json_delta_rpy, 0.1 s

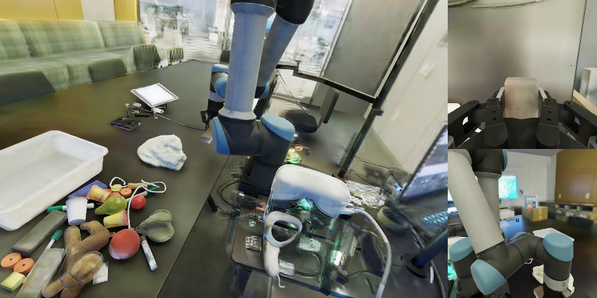R 283 -268 101, 0 0 -100, -100 0 0, 40. Camera 39 666 592, 15 -84 -53, -95 -27 15

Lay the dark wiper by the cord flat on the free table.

{"arm": {"position": {"x": -0.8, "y": -14.8, "z": -7.7}, "grip": 0.00}}
